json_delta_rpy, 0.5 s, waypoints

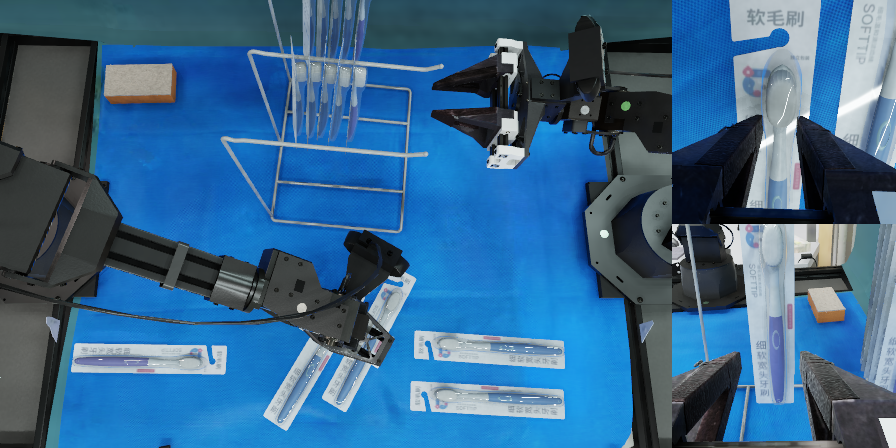R 128 -108 215, 8 100 -2, 100 -8 -2, 33. L -135 19 17, 0 -1 -100, -51 -86 1, 18. Camera -162 28 768, 24 -1 -97, 0 -100 1

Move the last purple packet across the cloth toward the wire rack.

{"right": {"rotation": {"roll": 0.0, "pitch": -0.1, "yaw": 0.1}}, "left": {"position": {"x": -0.5, "y": 1.6, "z": 17.2}, "rotation": {"roll": 0.1, "pitch": 0.0, "yaw": -0.2}, "grip": 0.52}}
